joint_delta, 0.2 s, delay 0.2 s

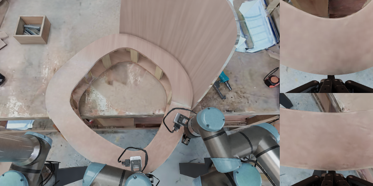R joints 107 -123 141 -108 -90 -223, 191 -251 142, 0 0 -100, 87 -50 0, 0. L joints -15 -88 118 -119 -91 -288, 5 -20 141, -1 0 -100, 4 -100 0, 0. Camera 80 -16 999, 34 -3 -94, -3 -100 2

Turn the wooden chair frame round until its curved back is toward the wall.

R500507494498500500500 L506496498505504504501
